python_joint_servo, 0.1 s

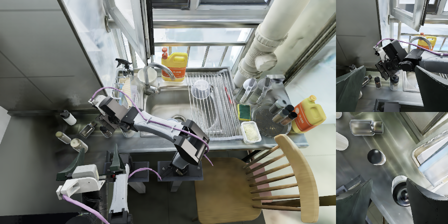R joints 60 82 61 -23 3 2, 199 193 159, 41 60 -69, 83 -56 0, 60. L joints 6 19 107 -79 0 0, -33 131 457, 98 11 16, 11 -99 -1, 87. Camera -193 -47 962, 48 -3 -88, -3 -100 2
right.servo_j([1.045, 1.423, 1.072, -0.408, 0.047, 0.039])
right.gripper.move(0.060)
left.servo_j([0.112, 0.338, 1.874, -1.375, 0.003, 0.008])
left.gripper.move(0.087)

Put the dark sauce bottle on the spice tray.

right.servo_j([1.069, 1.459, 1.057, -0.334, 0.021, 0.017])
right.gripper.move(0.059)
left.servo_j([0.111, 0.323, 1.866, -1.363, 0.002, 0.003])
